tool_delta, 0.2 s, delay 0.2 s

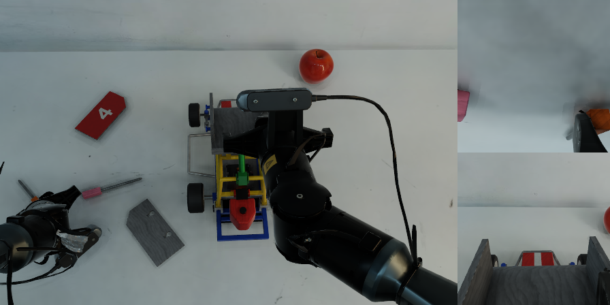R 62 443 345, -5 40 91, 100 0 5, 5. L -358 665 282, -49 75 44, -68 -1 -73, 24. Camera 684, 0 85 53, 100 0 0

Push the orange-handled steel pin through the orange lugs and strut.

R500500500500500500495 L495494508502499499501
